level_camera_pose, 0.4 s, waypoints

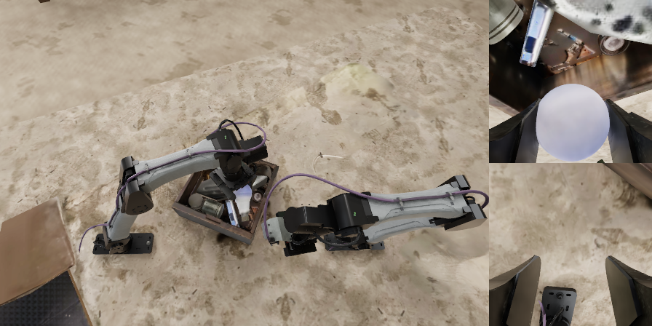R 133 762 150, -47 88 -3, -18 -6 98, 62. L -21 772 292, 1 100 2, 77 -2 63, 57. Camera 919, -1 89 46, 100 1 0
R533691288453588497482494598062 L495693323501600502577498563057

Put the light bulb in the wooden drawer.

L497692322499600502572499569042
